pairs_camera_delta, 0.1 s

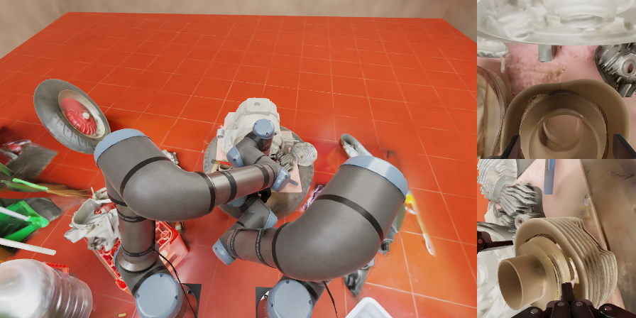R 66 94 1029, 25 -6 97, -25 96 12, 0. L 91 35 1070, 1 45 89, 100 2 -3, 87. Camera 1183, 0 -64 -77

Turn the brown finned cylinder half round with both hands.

R: position x=+1 y=+1 z=+3 rotation rx=-0.1 ry=-0.1 rz=+0.0 grip=-1 | L: position x=-2 y=+3 z=+3 rotation rx=-0.2 ry=-0.1 rz=+0.1
